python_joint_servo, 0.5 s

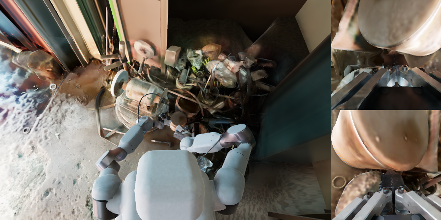R joints -6 59 -93 86 70 -24 54, 484 -174 97, 69 -10 -72, 59 -50 63, 0. L joints 36 -76 20 -58 38 -7 29, 553 -59 100, 41 -59 -69, -77 17 -61, 0. Camera 10 18 1503, 39 -3 -92, -3 -100 2
right.servo_j([-0.111, 1.034, -1.619, 1.496, 1.216, -0.416, 0.947])
right.gripper.move(0.000)
left.servo_j([0.622, -1.319, 0.344, -1.007, 0.668, -0.129, 0.499])
left.gripper.move(0.000)

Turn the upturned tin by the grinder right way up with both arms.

right.servo_j([-0.078, 1.040, -1.628, 1.586, 1.253, -0.441, 1.014])
left.servo_j([0.666, -1.249, 0.335, -1.156, 0.644, -0.091, 0.551])
